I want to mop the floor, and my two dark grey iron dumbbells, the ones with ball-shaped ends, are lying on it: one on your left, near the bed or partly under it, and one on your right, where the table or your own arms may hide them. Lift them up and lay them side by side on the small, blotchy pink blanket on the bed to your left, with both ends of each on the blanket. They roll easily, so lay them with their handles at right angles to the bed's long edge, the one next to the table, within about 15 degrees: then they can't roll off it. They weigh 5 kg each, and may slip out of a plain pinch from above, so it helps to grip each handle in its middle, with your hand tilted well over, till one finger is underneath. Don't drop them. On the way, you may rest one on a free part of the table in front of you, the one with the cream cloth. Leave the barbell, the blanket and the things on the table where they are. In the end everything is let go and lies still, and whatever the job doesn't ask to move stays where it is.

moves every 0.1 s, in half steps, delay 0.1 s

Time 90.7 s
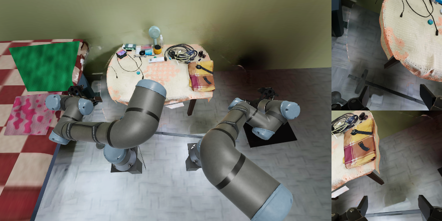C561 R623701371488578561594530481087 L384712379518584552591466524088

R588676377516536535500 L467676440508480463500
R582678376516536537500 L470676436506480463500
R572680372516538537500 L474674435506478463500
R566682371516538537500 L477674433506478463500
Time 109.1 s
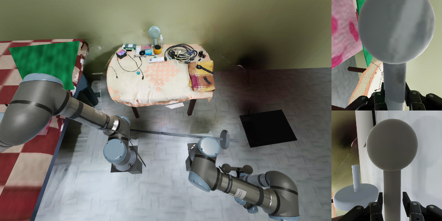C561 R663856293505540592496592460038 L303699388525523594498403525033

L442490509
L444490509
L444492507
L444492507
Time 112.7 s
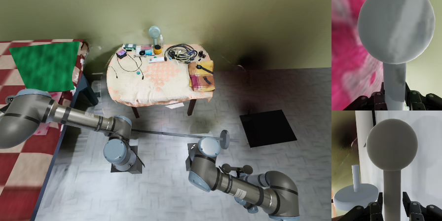C561 R663856293505540592496592460038 L257718393522537590497408538033

L484502501487500504490
L486498502491500505490
L488496502493500505490
L488494502495498505490
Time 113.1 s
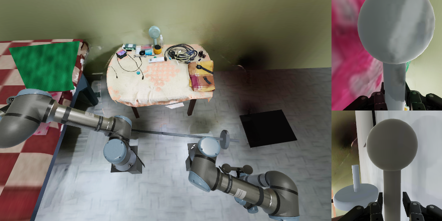C561 R663856293505540592496592460038 L256721393523542588497410544033

L489494502
L489494502
L492496501497500504490
L494496501
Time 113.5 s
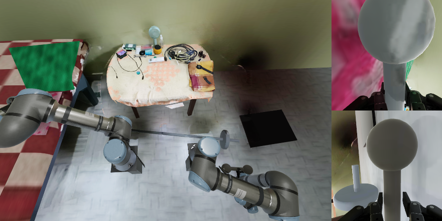C561 R663856293505540592496592460038 L255723394522544587498411546033

L494494501
L494494501
L492494501
L494494501
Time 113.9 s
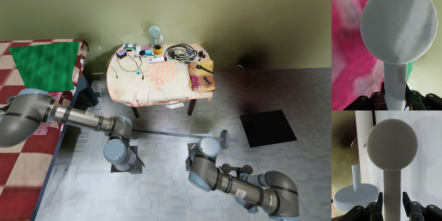C561 R663856293505540592496592460038 L255723394522545586498412547033

L494494499
L494496499
L496496497
L497498495
L499500496
L499500494
L501500494
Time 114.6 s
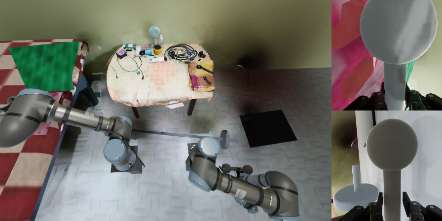C561 R663856293505540592496592460038 L255724394522545586499412547033

L501500492
L501500492
L501500494
L501500494
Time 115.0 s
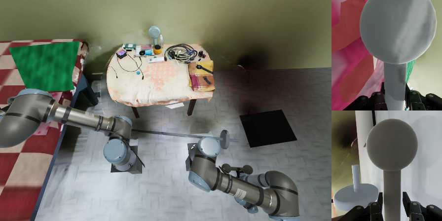C561 R663856293505540592496592460038 L255724394522545587499411546033

L499500494
L500500500
hold
L498500502
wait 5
R500500500500500500505 L498498500500500500514
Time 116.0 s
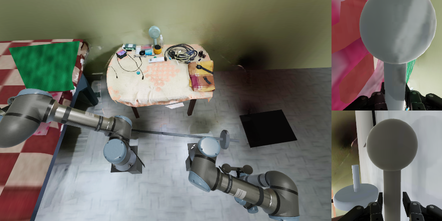C561 R663856293505540592496592460038 L255724394522545587499411546033

R500500500500500500505 L498498500500500500512
R500500500500500500505 L498498500500500500512
R500500500500500500505 L498498500500500500512
L498500500500500500512
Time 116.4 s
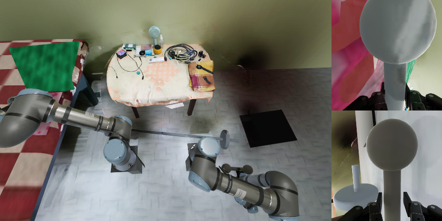C561 R663856293505540592496592460042 L255724394522545587499411546039

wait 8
R497502504 L499494492
R497502508500502498500 L497490483
R495506515 L493482466
R492508523499504496500 L488474449
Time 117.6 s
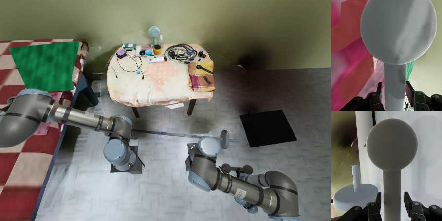C561 R662856293505540592496592460043 L255724393522545587499411546045

R493512527 L482458428
R493512531 L478444411
R495512530 L474418398
R498510526 L474394390
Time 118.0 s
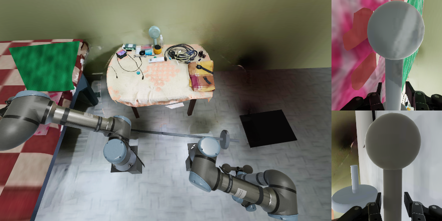C561 R662857296507540591497592460043 L253720386522545587498411546045

R499508520 L478390403
R499506516 L481394418
R500504510 L486410439
R499504508 L489426456
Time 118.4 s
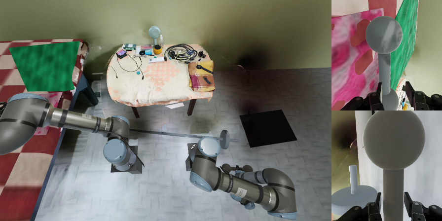C561 R662858299507540591497592460043 L250708374522545587498411546045

R499502504 L493448470
L497466481
L498480489
L499488494
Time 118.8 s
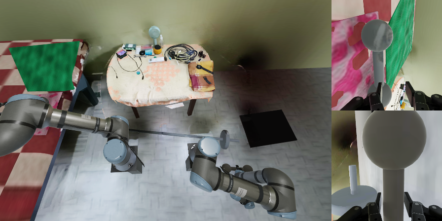C561 R661858300507540591497592460043 L249702370522545587498411546045

L501492496
L501494496
L501496496
L500496498
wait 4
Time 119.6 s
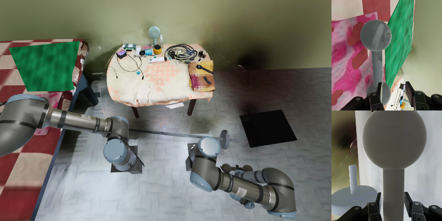C561 R661858300507540591497592460043 L249701370522545587499411546045

R500500500498500500460
R500500500498500500460
R498500500500500500460
hold
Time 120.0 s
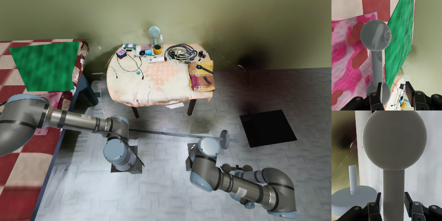C561 R662858300507541591497591460040 L249700370522545587499411546045

R498500500500500500463
R500496500502500500467
R500496500500500500467
R500496500500500500467
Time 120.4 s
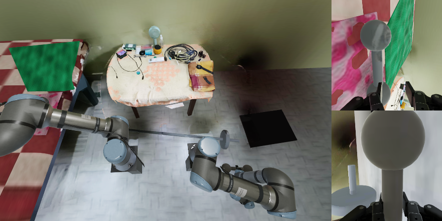C561 R661859300507541591497591459033 L249700370522545587499411546045

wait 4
R500490498502502498490
R506486499
R514478498505502495490
R527470498505504493490
R539456496508504491490
R547444496508506489490
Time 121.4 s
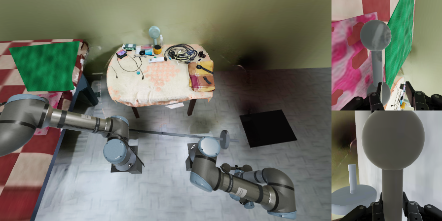C561 R661858300507540591497591460033 L249700370522545587499411546045

R539426496508504491490
R529410499507504495490
R511388510509502497490
R499364520510500500490
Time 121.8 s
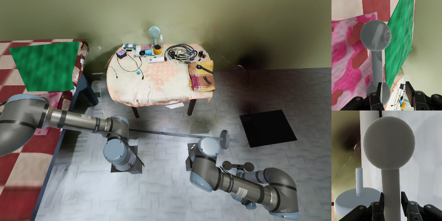C561 R664854299509539592499592461032 L249700370522545587499411546045

R481324541516500501490
R477334539514498500475
R462336555516498501481
R448356568516494501488
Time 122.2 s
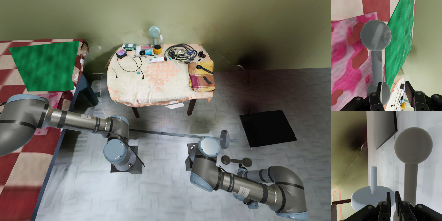C561 R663839303509534594499594466008 L249700370522545587499411546045

R435362582518490503495
R423364595516484503500
R438396577512486502500
R430398580510482502500
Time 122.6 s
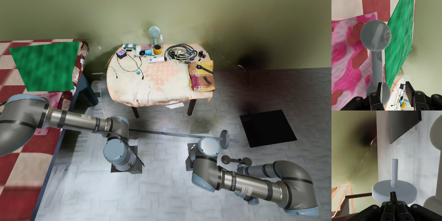C561 R656822312505528596500596472000 L249700370522545587499411546045

R423400584506480501500
R413392595504476501500
R404384602502470500500
R424408580500476500500
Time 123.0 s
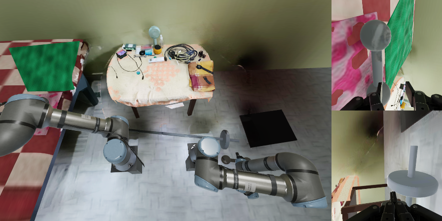C561 R647810322497525597501597475000 L249700370522545587499411546045

R419406582500474500500
R417402583500472500500
R408394592500468500500
R401384597500462500500
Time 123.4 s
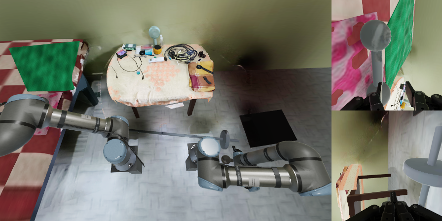C561 R637798333486525596504597476000 L249700370522545587499411546045

R420408576500470500500
R418404576500468500500
R416400577500466500500
R407388586500462500500
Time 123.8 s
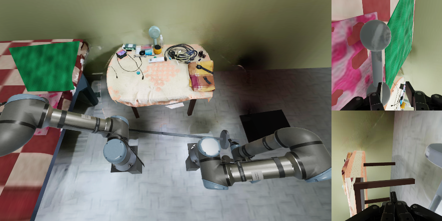C561 R627786343473525593507597476000 L249700370522545587499411546045

R400378591500458500500
R419404570500466500500
R417400571500464500500
R413396571500462500500
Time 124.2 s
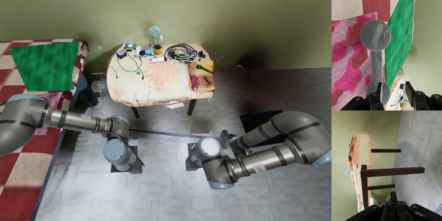C561 R617774352460525588510597478000 L249700370522545587499411546045

R406384578500458500500
R397374582498454500500
R418400563498464500500
R414398565500462500500
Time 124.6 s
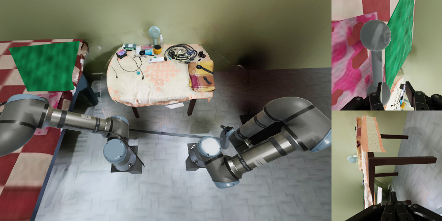C561 R606760362445525580514597480000 L249700370522545587499411546045

R412394566500460500500
R403384573500456500500
R394374578500452500500
R413402558500462500500
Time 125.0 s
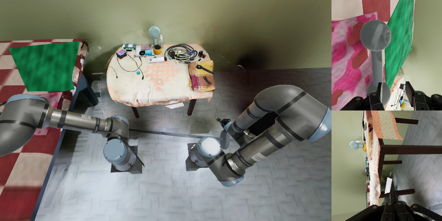C561 R595747370432525569518597482000 L249700370522545587499411546045

R411400560500460500500
R404398563500460500500
R395390572500456500500
R384386578500452500500
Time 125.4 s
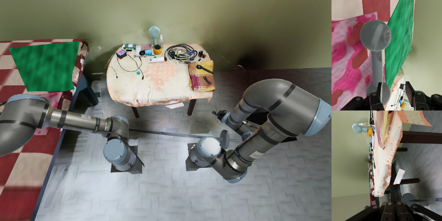C561 R584735378421525557520597486000 L249700370522545587499411546045

R407412561500462500500
R400412562500462500500
R419432549500470500500
R430446543500474500500
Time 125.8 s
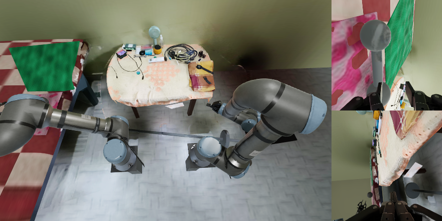C561 R573724386413525543522597489000 L249700370522545587499411546045

R441458535500480500500
R449466528500484500500
R453470525500486500500
R456472523500486500500
